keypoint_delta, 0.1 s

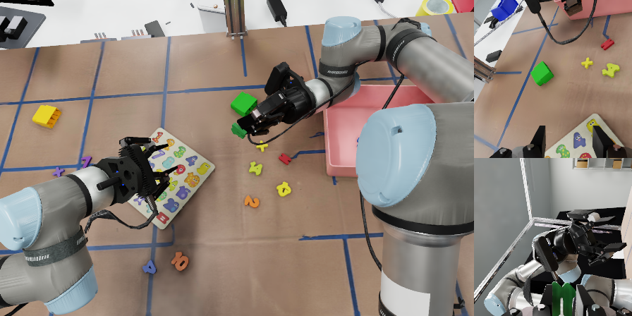R -25 551 315, -82 -26 -52, -27 96 -6, 24. L -191 606 274, 45 67 59, 34 48 -80, 48. Camera 808, -6 91 41, 100 6 0

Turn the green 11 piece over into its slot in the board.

R500500500493524499506477501 L567479465549429535503445526
